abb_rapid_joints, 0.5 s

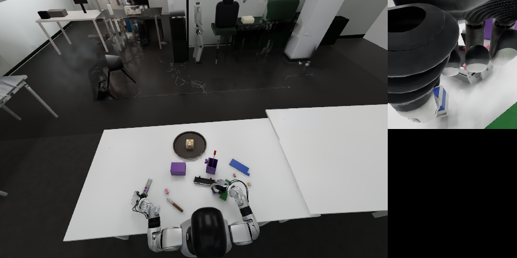R joints -1 -33 7 -8 -33 -16 48, 253 -89 29, -26 43 -86, -85 -53 0, 16, tips -5 -86 128, -7 -115 129, 4 -79 86, 19 -84 84, 33 -87 74. L joints 4 29 9 -14 43 68 -22, 266 369 34, 49 -14 -86, 29 96 1, 44, tips -14 69 137, -16 126 135, -1 79 85, 14 83 83, 28 83 77. Camera -73 42 1062, 64 -2 -77, -6 -100 -2
T_ROB_R: MoveAbsJ [-0.5,-33.0,6.7,-8.3,-33.0,-15.9,47.7], vmax, fine, tool0;
T_ROB_R: g_MoveTo 15.7;
T_ROB_R: Set_thumb [-5.0,-86.3,128.5];
T_ROB_R: Set_index [-7.2,-114.8,129.5];
T_ROB_R: Set_middle [3.8,-79.4,85.9];
T_ROB_R: Set_ring [18.6,-83.6,83.8];
T_ROB_R: Set_little [33.3,-87.4,73.7];
T_ROB_L: MoveAbsJ [4.3,28.6,9.1,-13.6,43.1,68.0,-22.1], vmax, fine, tool0;
T_ROB_L: g_MoveTo 43.9;
T_ROB_L: Set_thumb [-14.4,68.7,136.7];
T_ROB_L: Set_index [-15.7,126.1,134.8];
T_ROB_L: Set_middle [-1.0,79.2,85.1];
T_ROB_L: Set_ring [13.9,82.6,83.2];
T_ROB_L: Set_little [28.3,82.8,76.7];

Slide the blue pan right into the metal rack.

T_ROB_R: g_MoveTo 0.0;
T_ROB_R: Set_thumb [-5.2,-85.8,128.7];
T_ROB_R: Set_index [-7.2,-114.7,129.5];
T_ROB_R: Set_middle [3.8,-79.4,86.0];
T_ROB_R: Set_ring [18.6,-83.6,83.9];
T_ROB_L: MoveAbsJ [1.9,25.2,9.7,-7.0,41.8,63.3,-16.9], vmax, fine, tool0;
T_ROB_L: g_MoveTo 42.4;
T_ROB_L: Set_thumb [-14.5,68.6,136.7];
T_ROB_L: Set_index [-15.7,126.2,134.8];
